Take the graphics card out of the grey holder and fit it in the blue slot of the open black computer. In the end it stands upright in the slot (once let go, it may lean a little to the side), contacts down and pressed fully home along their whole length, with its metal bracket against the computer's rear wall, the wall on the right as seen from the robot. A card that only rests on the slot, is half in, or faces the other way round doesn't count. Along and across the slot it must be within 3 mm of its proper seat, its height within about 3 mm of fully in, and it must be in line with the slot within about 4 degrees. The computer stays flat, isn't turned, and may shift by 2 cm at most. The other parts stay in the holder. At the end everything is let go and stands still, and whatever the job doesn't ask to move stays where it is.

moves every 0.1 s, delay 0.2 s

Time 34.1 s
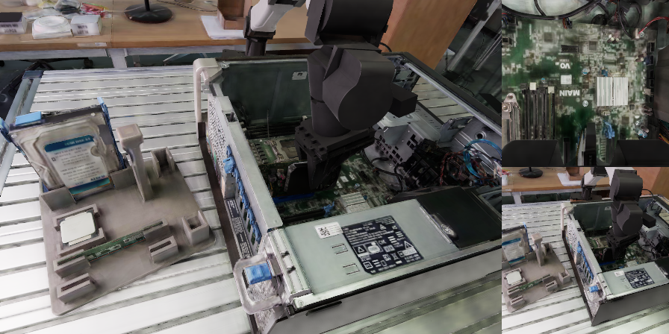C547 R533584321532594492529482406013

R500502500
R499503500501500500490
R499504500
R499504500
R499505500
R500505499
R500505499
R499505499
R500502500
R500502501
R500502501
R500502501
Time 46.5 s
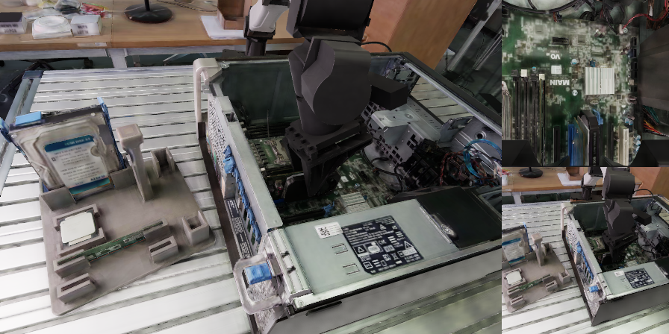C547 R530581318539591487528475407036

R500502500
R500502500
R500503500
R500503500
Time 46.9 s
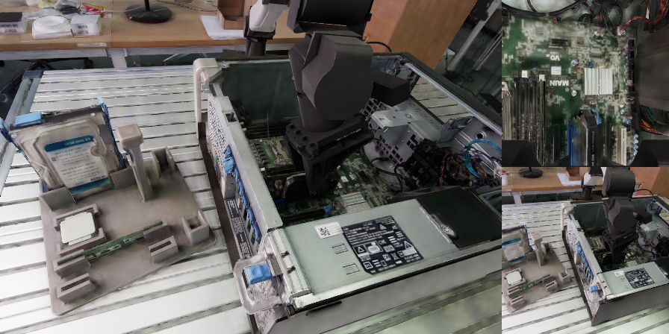C547 R530580318539591487527475407036

R500503500
R500503500
R500503500
R500503500
R499500501501500501508
R499498501501500501508
R497491503499500500505
R495488505499500500500
R494476508496501500500
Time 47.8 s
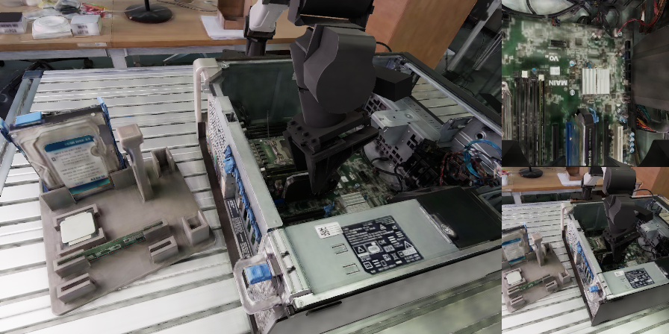C547 R530578317539591486527474407045

R494457507492502499500
R489439510488508499500
R484429508485514498500
R478439511488521498500
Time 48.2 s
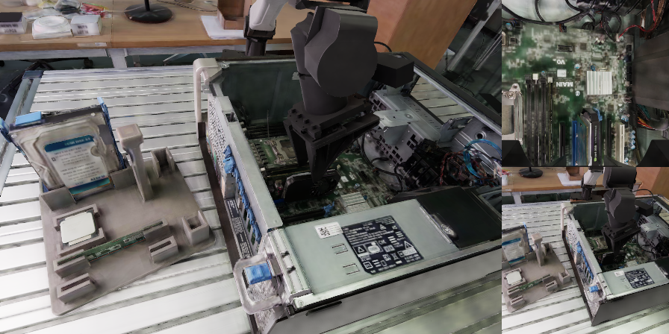C547 R530573321539591485527473408043

R472452508491526498500
R468470507495530497500
R466483507498531497500
R467489507499532497500
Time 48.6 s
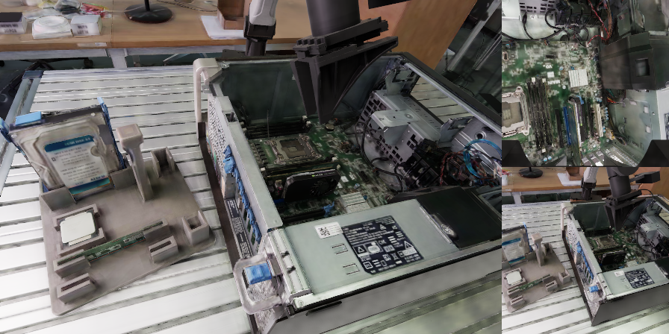C547 R526551326538586467510460409043

R467489506498532497500
R468487505497532496500
R468487505496532496500
R468488504496533495500
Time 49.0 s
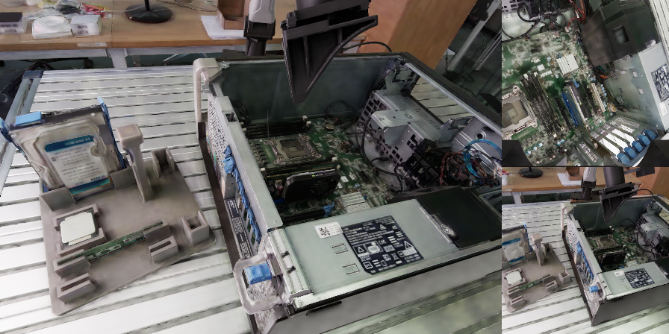C547 R519548329531585458482461409043

R468491504496533495500
R469493504496532495500
R469494504496532495500
R470495503495532495500
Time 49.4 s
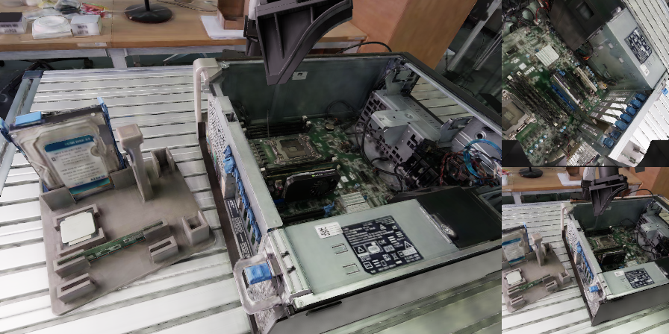C547 R512545332521583448455461419043

R470495502495532495500
R470496502494532495500
R470496502494532495500
R471497502493532495500
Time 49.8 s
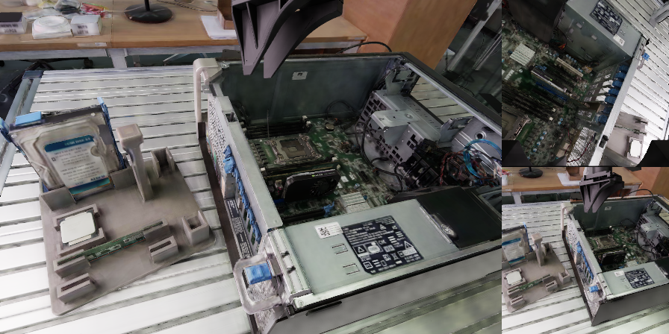C547 R505544334511581442432463436043

R471497501493532494500
R472498501492532494500
R472498500492532494500
R473499500491532494500
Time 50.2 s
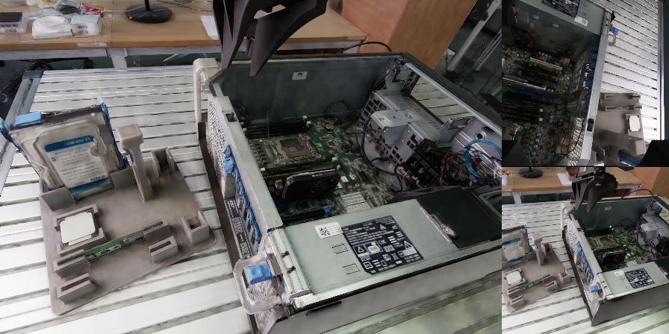C547 R499544335498578438415466460043

R473498499490532494500
R473499499490532494500
R473499498489531494500
R473499497489531495500
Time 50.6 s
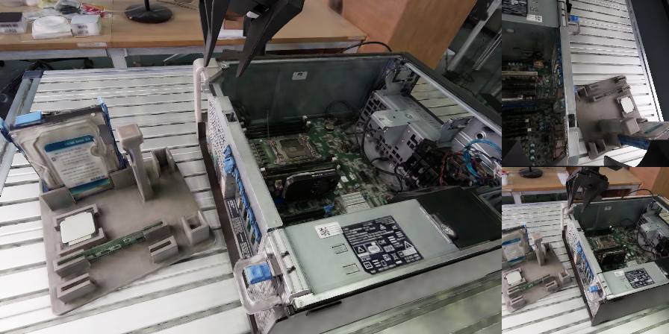C547 R494544335485575436405471487043

R474501497489531495500
R474502496489531495500
R474505495489531494500
R474510494489532494500
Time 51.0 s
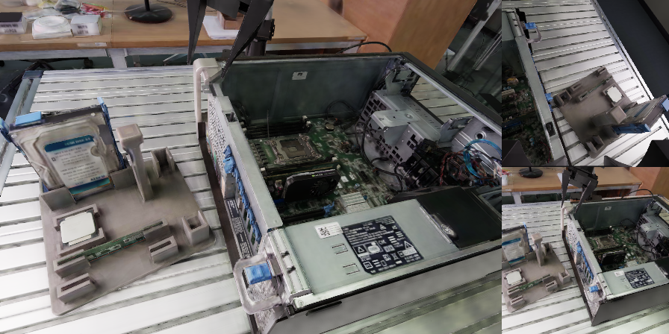C547 R489544334472571435404477516043

R474514493490532494500
R474519490491532495500
R474524489492531495500
R473525486492531495500
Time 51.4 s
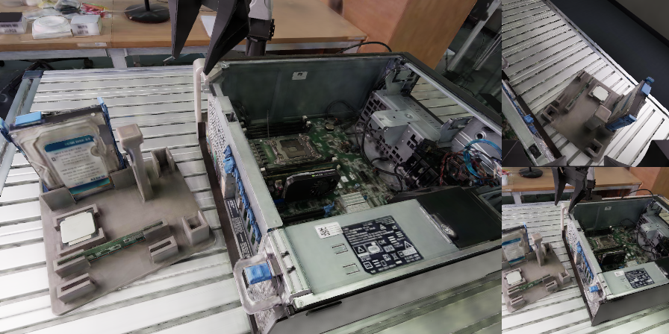C547 R484543333459566437411486544043

R473520485491531496500
R477512487492524498500
R480511491494521499500
R483513494496518500500
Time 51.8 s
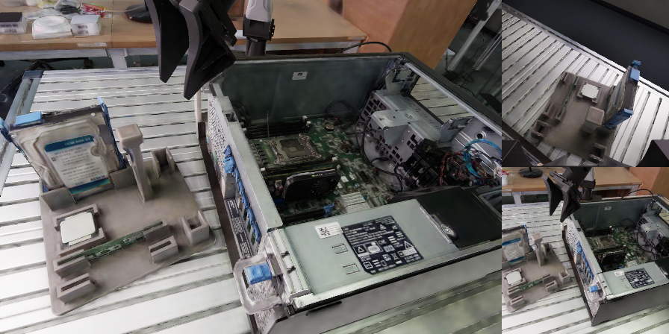C547 R480549330449566445423494564043

R484515494498517500500
R485518497500514500500
R487519499501512500500
R487518501502511501500
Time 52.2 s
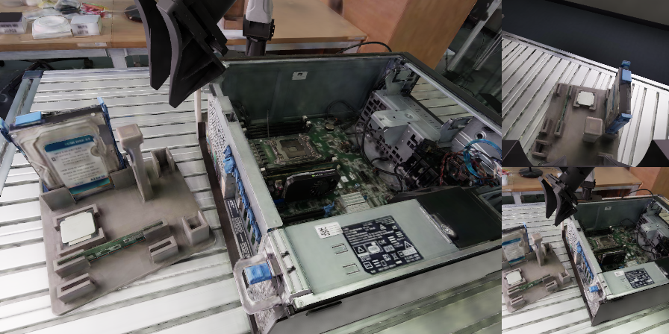C547 R477551325441563449436501577043

R487517500502511501500
R487517498502511501500
R489516500502509501500
R490514502503506502500
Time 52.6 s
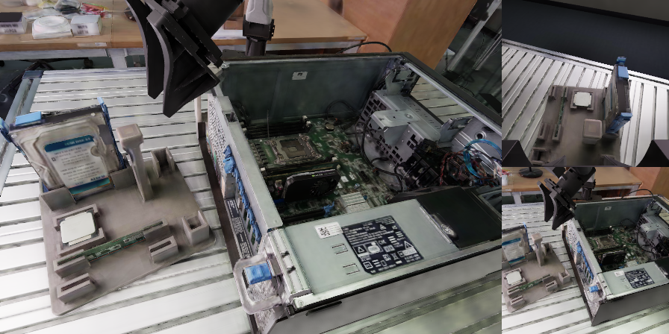C547 R476553324437563453442503581043

R491512504503505502500
R492511504503504502500
R492512504503503502500
R493512503504503502500
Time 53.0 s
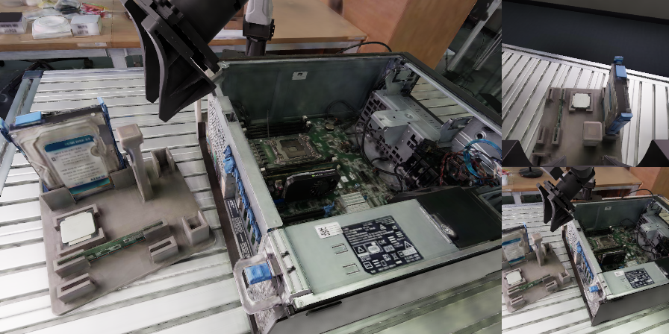C547 R475554323436562455445503584043

R493512503504503501500
R495511503503502501500
R496506502
R498499501
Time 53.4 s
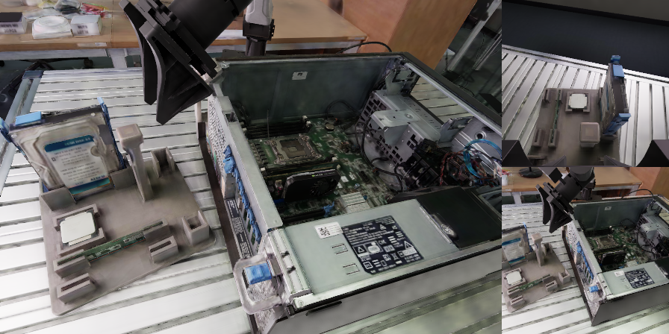C547 R474556324434562458447501585043

R500498500
R501498500
hold
R501498500
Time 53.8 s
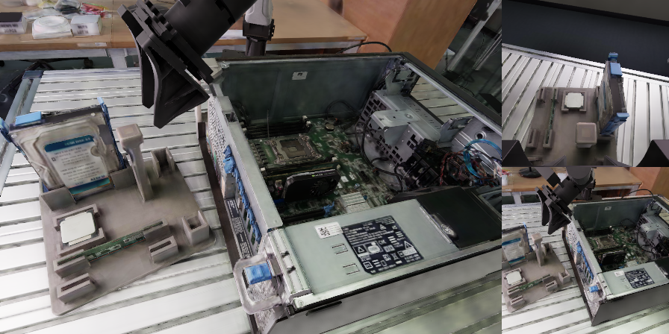C547 R473557324433563460448499585043

hold
R501498500
R501497499
R501496499
R500495498
R500495498
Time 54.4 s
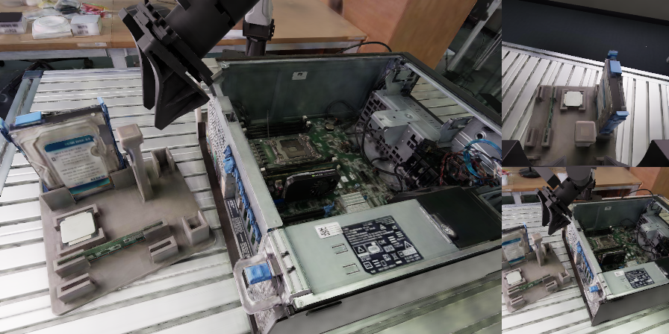C547 R473558325433563460448499585043

R495501495499501500500
R489508493499502500500
R489508493
R486512490
R487517489
R489520488
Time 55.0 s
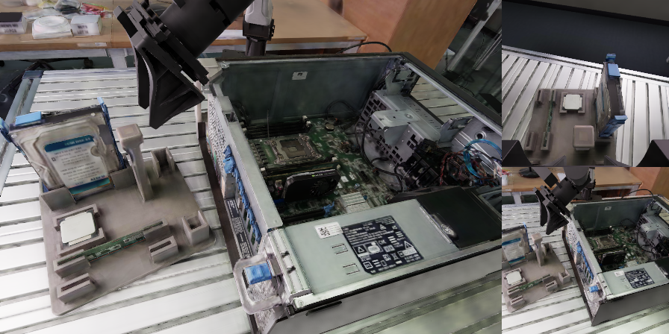C547 R472558324433562460449500586043

R492517490
R494515490
R494513491
R494514490
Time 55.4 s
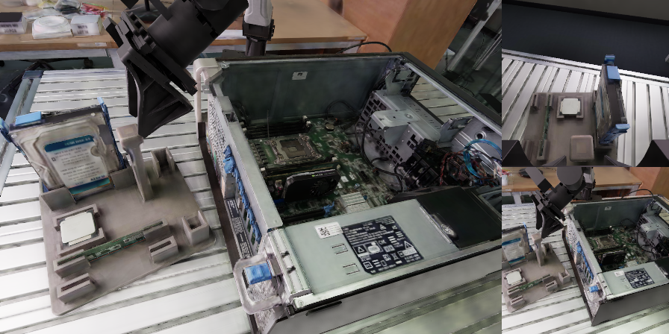C547 R468561323432562461451500587043

R494514491
R494515490
R494515490
R496513491
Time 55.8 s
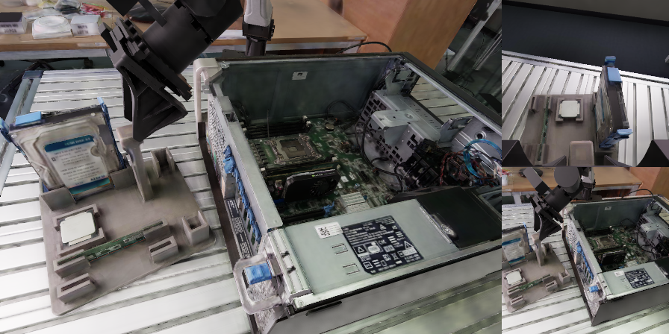C547 R466562322431561461451500587043

R498511492
R499510493
R500509493
R500510494
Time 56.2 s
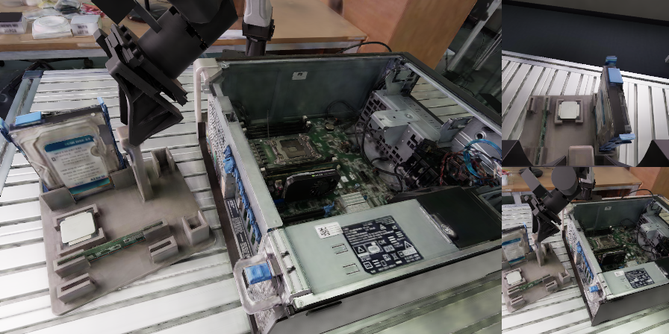C547 R465564321431562461451500587043

R500510494
R500509495
R500506497
R499502499
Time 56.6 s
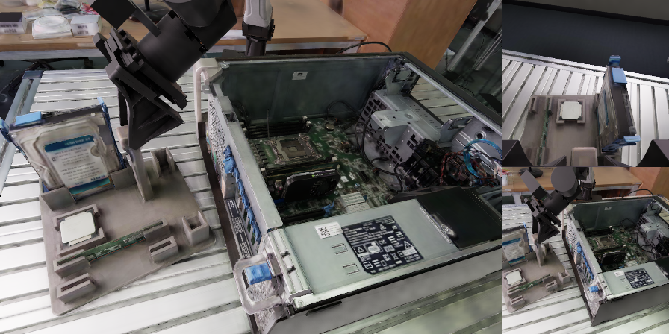C547 R465565320432562461450500587043

hold
R500498500
hold
hold
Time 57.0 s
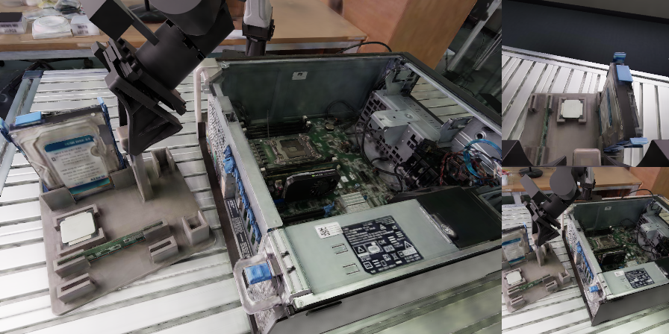C547 R465566320433563461449500586043

hold
hold
hold
R500500501500500500460
R500500501500500500460
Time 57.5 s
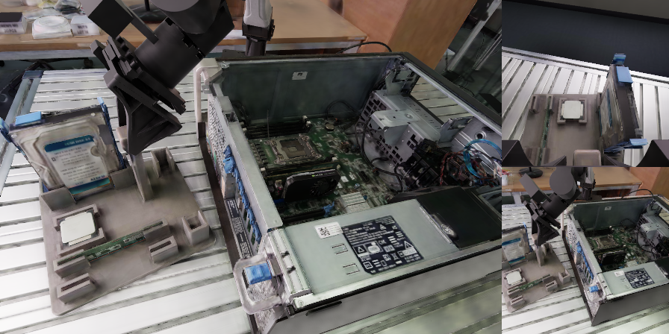C547 R465566319433563460449500586043

R500500501500500500470
R500500502500500500472
R500500502500500500472
R500500502500501500472
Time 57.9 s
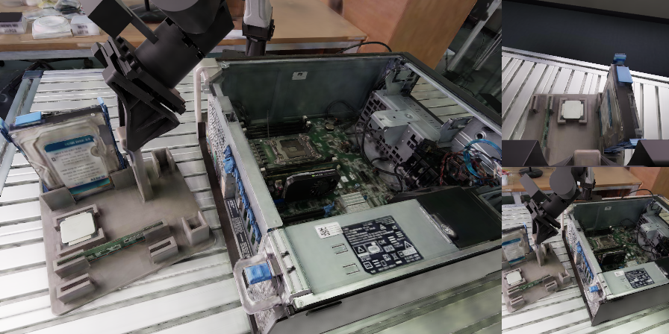C547 R465566319433563460449500586028

R499501500
R497501499
R495501496
R493501494500502500490
R493500494
R491501494
R490501495
R490501495
R489501496501502501490
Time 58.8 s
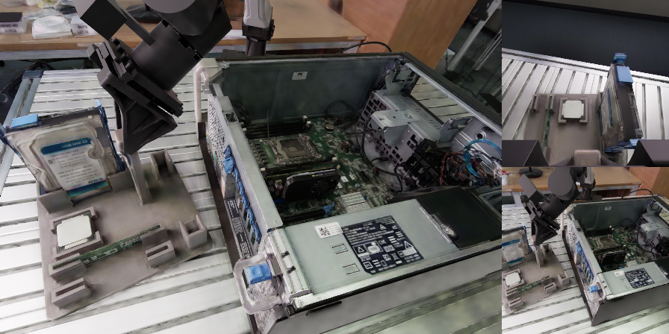C547 R465566318433563461450501587028

R489501496
R490501497
R491501499
R492501500
